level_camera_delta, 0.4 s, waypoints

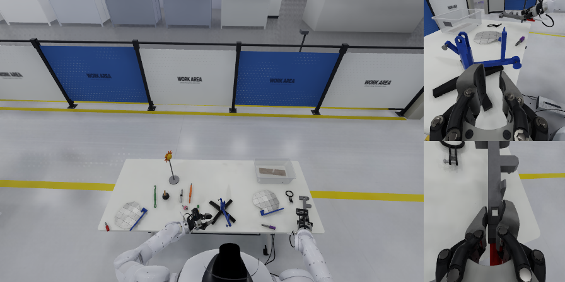R 609 1253 538, 40 45 80, 91 -32 -28, 21. L 4 1201 511, 95 0 33, 33 0 -95, 20. Camera 1323, 0 71 70, 100 0 0

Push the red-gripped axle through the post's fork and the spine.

R404429488518487541479 L500500500500500499499
